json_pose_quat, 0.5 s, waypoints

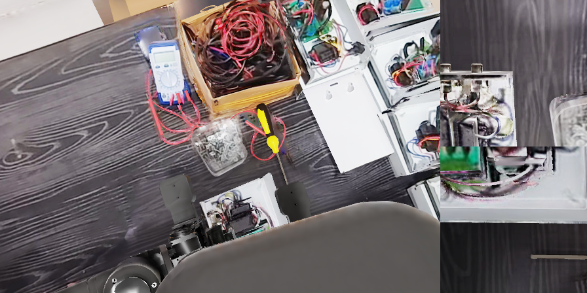R 127 -113 80, 14 0 -99, 5 -100 1, 8. L 184 40 94, 15 -16 -98, 7 -98 17, 5. Camera 158 30 939, 23 -6 -97, -25 -97 0
{"right": {"position": [0.127, -0.113, 0.080], "rotation": [0.003, 0.997, 0.028, 0.071], "gripper": 0.008}, "left": {"position": [0.184, 0.040, 0.094], "rotation": [0.085, 0.993, 0.042, 0.071], "gripper": 0.005}}

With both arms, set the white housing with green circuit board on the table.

{"right": {"position": [0.122, -0.108, 0.057], "rotation": [-0.003, 0.997, 0.037, 0.066], "gripper": 0.000}, "left": {"position": [0.179, 0.045, 0.067], "rotation": [0.082, 0.993, 0.042, 0.068], "gripper": 0.000}}
